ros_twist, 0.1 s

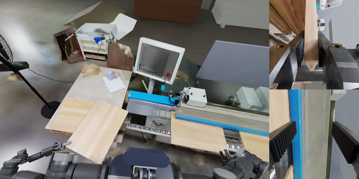R 280 -678 170, 99 11 4, -4 0 100, 58. L 239 587 139, 49 -87 1, 0 1 100, 16. Camera -54 42 1288, 63 3 -78, 8 -100 2

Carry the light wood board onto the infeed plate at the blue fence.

right_twist: {linear: {x: 0.000, y: 0.000, z: 0.000}, angular: {x: 0.00, y: 0.00, z: 0.00}}
right_gripper: {position: 0.060}
left_twist: {linear: {x: -0.006, y: 0.014, z: 0.004}, angular: {x: -0.07, y: -0.01, z: -0.19}}
left_gripper: {position: 0.000}
